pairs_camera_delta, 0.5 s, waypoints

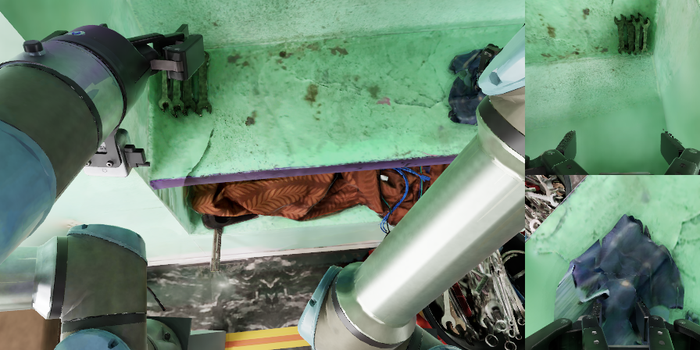R 526 -198 846, 1 37 93, -75 -61 26, 39. L -132 -161 420, 6 -57 82, -100 -4 4, 87. Camera 759, -1 -38 -93

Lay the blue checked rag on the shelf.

R: position x=-20 y=-28 z=-75 rotation rx=+3.5 ry=-2.5 rz=-12.0 grip=-39 | L: position x=+90 y=+23 z=+64 rotation rx=-8.5 ry=+11.5 rz=-0.4
